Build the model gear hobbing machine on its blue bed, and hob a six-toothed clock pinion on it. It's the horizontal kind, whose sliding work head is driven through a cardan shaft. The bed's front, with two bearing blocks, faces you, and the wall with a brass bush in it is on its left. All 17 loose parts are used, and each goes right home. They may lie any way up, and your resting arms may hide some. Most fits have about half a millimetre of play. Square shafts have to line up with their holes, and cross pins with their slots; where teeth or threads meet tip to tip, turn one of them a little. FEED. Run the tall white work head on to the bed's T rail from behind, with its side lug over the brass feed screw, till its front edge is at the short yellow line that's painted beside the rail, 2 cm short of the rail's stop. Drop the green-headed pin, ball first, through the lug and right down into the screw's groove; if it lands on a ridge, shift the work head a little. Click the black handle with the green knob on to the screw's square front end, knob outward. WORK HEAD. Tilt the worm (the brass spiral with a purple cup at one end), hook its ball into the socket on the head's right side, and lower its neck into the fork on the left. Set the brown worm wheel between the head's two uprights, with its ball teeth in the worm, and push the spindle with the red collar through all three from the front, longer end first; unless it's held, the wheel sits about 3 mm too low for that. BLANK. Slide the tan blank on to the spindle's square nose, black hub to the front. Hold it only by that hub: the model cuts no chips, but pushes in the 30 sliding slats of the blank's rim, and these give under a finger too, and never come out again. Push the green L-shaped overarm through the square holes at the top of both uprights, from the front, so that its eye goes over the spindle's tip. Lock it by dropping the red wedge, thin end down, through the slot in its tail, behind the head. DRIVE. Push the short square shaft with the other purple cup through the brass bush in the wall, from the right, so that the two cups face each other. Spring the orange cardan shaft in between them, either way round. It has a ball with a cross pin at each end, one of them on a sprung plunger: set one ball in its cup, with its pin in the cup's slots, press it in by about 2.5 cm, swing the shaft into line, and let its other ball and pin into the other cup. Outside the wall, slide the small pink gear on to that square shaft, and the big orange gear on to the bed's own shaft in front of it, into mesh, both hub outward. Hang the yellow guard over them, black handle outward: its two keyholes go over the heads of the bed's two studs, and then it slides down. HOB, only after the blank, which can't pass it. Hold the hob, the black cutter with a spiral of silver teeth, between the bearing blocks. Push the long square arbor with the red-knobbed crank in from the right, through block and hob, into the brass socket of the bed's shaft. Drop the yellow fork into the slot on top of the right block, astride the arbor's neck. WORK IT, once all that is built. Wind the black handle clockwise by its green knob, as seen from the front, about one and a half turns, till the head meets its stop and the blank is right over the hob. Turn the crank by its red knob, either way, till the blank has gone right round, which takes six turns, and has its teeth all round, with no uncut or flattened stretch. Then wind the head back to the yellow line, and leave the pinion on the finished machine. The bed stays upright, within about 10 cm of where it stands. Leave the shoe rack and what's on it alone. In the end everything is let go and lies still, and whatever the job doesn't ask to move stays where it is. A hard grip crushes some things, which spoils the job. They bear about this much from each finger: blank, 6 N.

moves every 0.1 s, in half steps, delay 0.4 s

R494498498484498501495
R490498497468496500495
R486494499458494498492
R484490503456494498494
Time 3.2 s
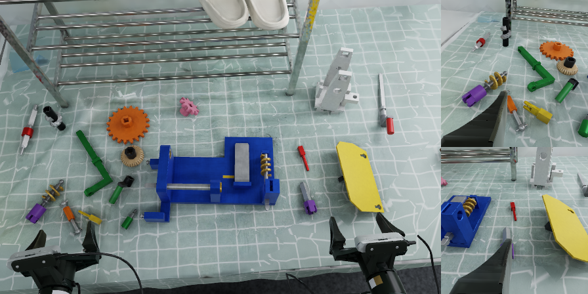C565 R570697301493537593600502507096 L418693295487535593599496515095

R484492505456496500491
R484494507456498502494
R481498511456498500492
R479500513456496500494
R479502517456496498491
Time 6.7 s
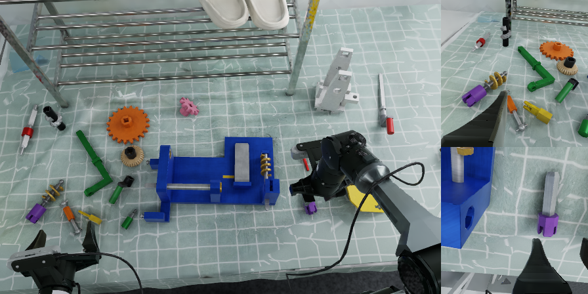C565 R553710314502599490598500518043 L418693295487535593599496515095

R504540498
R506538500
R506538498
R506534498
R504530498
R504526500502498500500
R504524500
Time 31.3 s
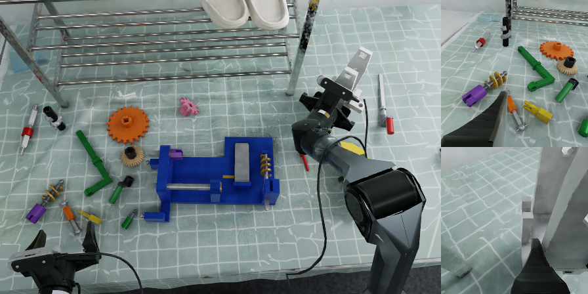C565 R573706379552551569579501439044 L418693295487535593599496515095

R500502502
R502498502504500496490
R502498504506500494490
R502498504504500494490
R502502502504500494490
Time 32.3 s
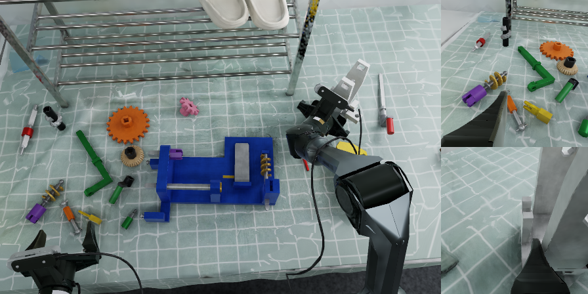C565 R574715377555553564575501434044 L418693295487535593599496515095

R502486500502498494490
R502486500
R500488500
R500490500
R500490502
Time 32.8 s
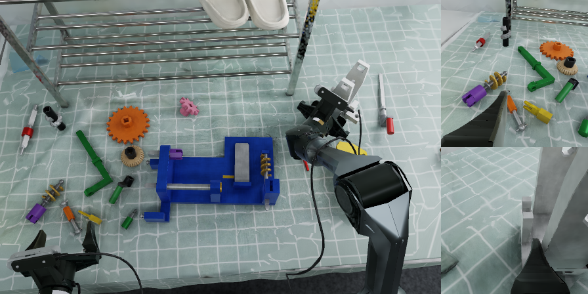C565 R574715377556552565576501434044 L418693295487535593599496515095

R500492502
R500494502
R500496500
hold
hold
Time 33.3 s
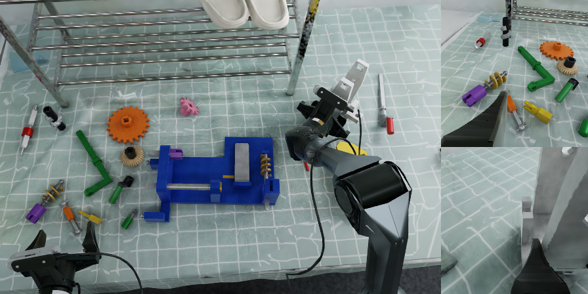C565 R574714377556550566576500435044 L418693295487535593599496515095

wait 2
R500506500
R500512500500500502490
R502516498
R504520498
R504524498496502502490
R504528498
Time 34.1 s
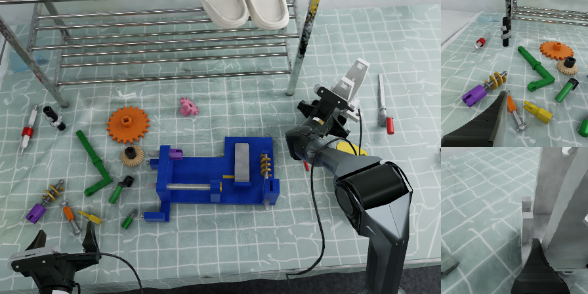C565 R574713377556550566576500435044 L418693295487535593599496515095

R504526498
R504522498
R504518498
R504518498
R504518498
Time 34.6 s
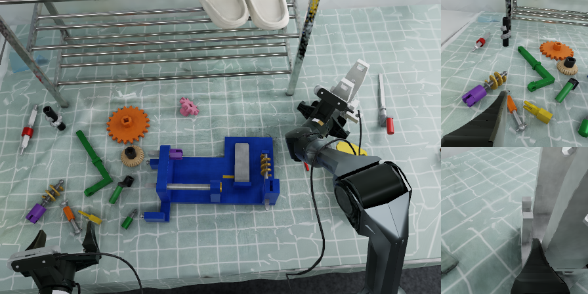C565 R574714377556550566576501435044 L418693295487535593599496515095

R502514500
R500510500
R498504500
hold
hold
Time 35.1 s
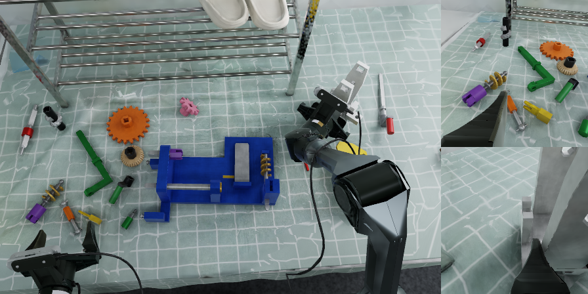C565 R575716377556550565576500435044 L418693295487535593599496515095

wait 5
R500502500500500500514
R500502500498500500510
R500502498498500500507
R502504496
R502506496
R502506496
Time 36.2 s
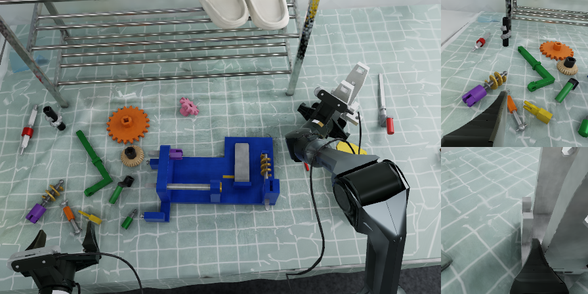C565 R575716377556551565576500434049 L418693295487535593599496515095

R500504496
R500504496
R500504498
R500504498
hold
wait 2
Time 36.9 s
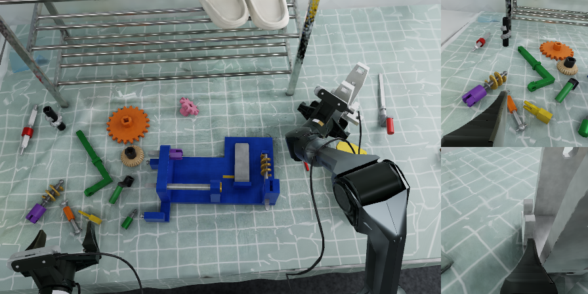C565 R575716377557551565575500434053 L418693295487535593599496515095

hold
R476478469500496500500
R451452439498494500500
R436426422498482502495
R432408422500472506495
R441406437502462506493
R445412451502454506495
R449426481504452506495
R450436505506452506500
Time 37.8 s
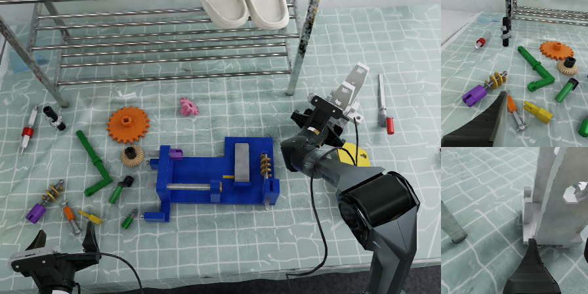C565 R567709368551553567580500439050 L418693295487535593599496515095

R450438527508450506500
R452436539510450505500
R454434544512450503500
R453430548512450501500
R460432544512448499494
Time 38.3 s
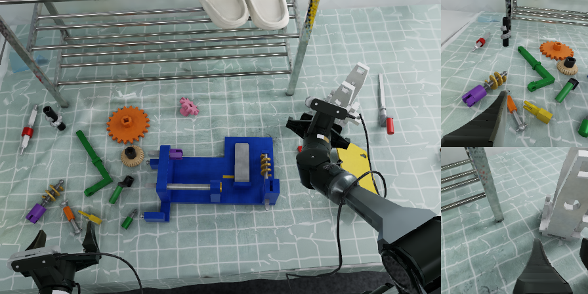C565 R557694361526555579593506465042 L418693295487535593599496515095

R464436542510448495494
R472440535508448492500
R478444531509448490500
R491454524505450486500
R499464518501450484500
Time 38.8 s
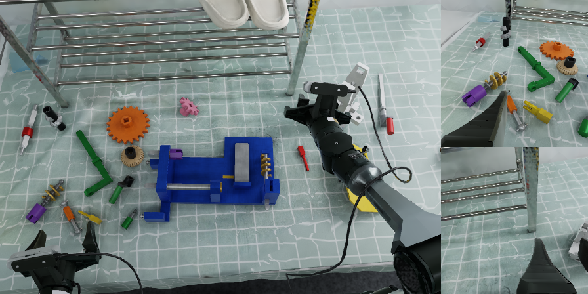C565 R550685370498552585600509497038 L418693295487535593599496515095

R512478507497452480491
R520486497493454480491
R535496488491456477500
R543502482489456475500
R558512473485458475500
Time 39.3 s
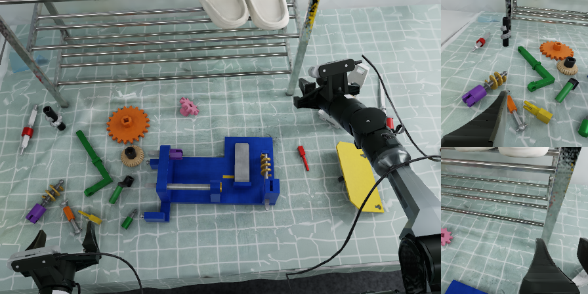C565 R549676375473551582595503530034 L418693295487535593599496515095

R566518465481460475500
R545516474487472483500
R548520472487476485500
R554524471485478485500
R560524471485480485500
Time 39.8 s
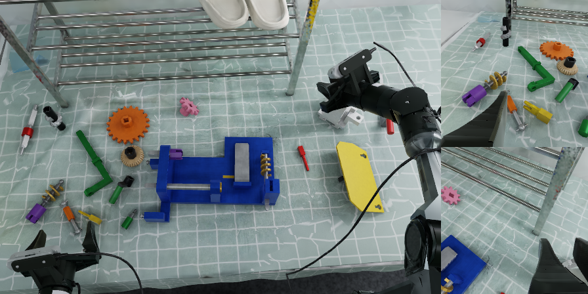C565 R558677372459562567582494557028 L418693295487536593599496515095

R557538479485480489500
R555550489488482491500
R550556497490486493500
R534536500494490496500
R524530505498494496500
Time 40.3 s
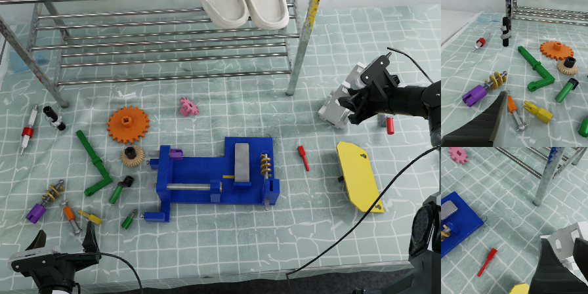C565 R570682365455573552572494569028 L418693295487536593599496515095

R517528511
R515530513
R515530515
R513524515
R511520515
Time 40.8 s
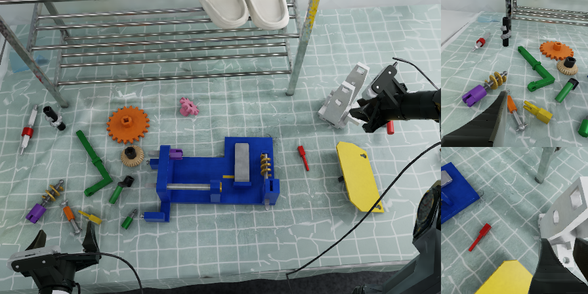C565 R577692364454577544566497575028 L418693295487536593599496515095

R511518513
R509516513
R509516511
R509516511
R507512510
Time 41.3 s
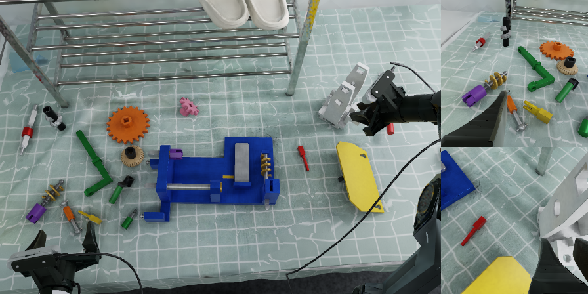C565 R579697365454578543565497576028 L418693295487536593599496515095

R506506508
R504502506
R504500506
R504502506
R504500506
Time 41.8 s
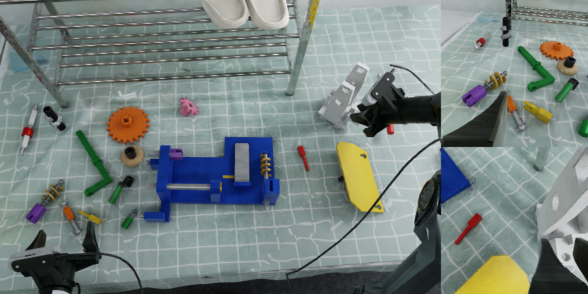C565 R580700366454578543565496576028 L418693295487536593599496515095

R502502506
R502502504
hold
hold
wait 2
R483508509498494504494
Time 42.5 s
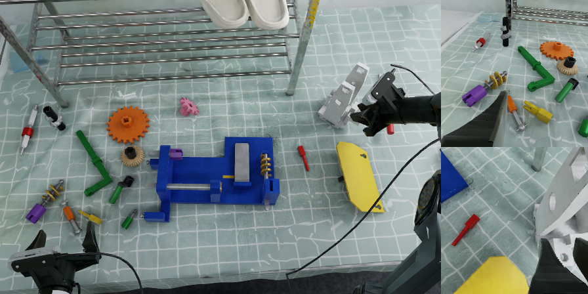C565 R581700366454577544565496576028 L418693295487536593599496515095

R467520516496488508494
R465528524496488506500
R465526524498492504500
R471520520500494504500
R477514517
R483512515
R485510513
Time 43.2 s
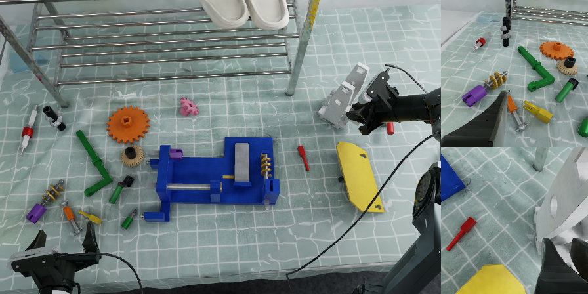C565 R579705369451577541564499577023 L418693295487536593599496515095

R485510511
R485510509
R486510507
R490508503
R494504502
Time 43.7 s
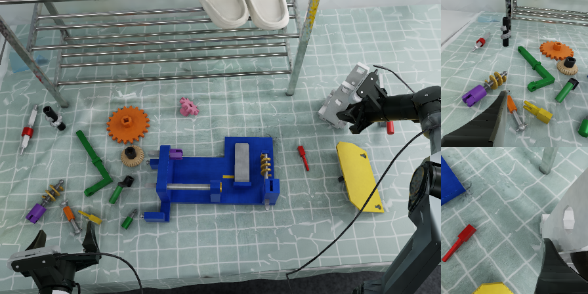C565 R575709372449576540563500578023 L418693295487536593599496515095

R496502500
R496502500
R496502500
R496502500
R496502500
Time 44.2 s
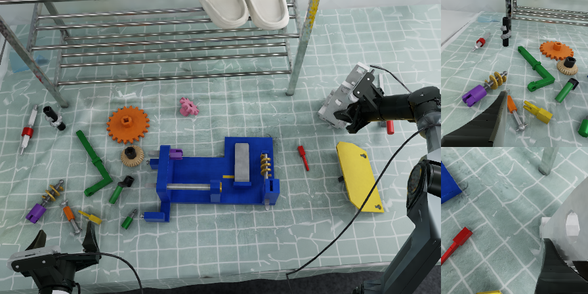C565 R574710373449576541562500578023 L418693295487536593599496515095

R496502500
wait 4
R500498500498502500477
R500498500498502500477
R500500498498502500489
R500500500498500500489
R500500500498500500489
hold
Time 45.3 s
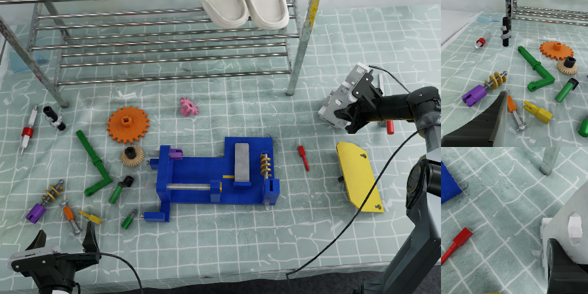C565 R573711373449576540562500578012 L418693295487536593599496515095

R502460496
R502422494
R474410491500490498490
R444404491506480498490
R420418492508474498490
R406438489508470500490
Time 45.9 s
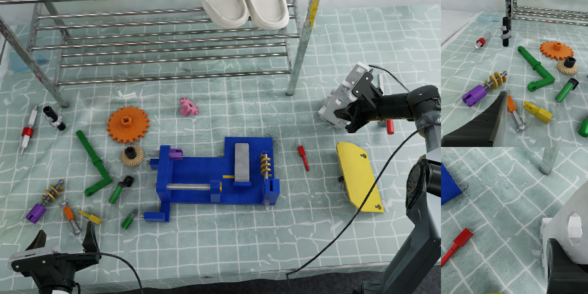C565 R573710373450577539563502578012 L418693295487536593599496515095

R428452490508476500490
R431458488508476500490
R428458490510474501490
R440458493512478501490
R432462490510476501490
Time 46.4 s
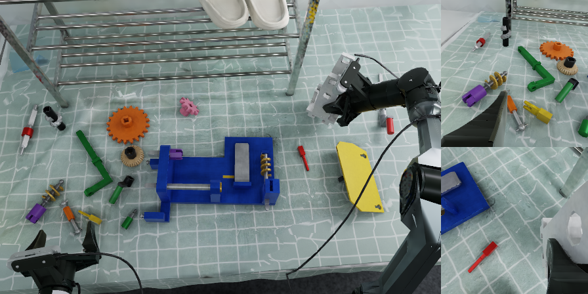C565 R562701371446578530553504585012 L418693295487536593599496515095

R423464488510472503490
R438464493510478503490
R432468490508476502490
R423472488506474502490
R438474491506478502490
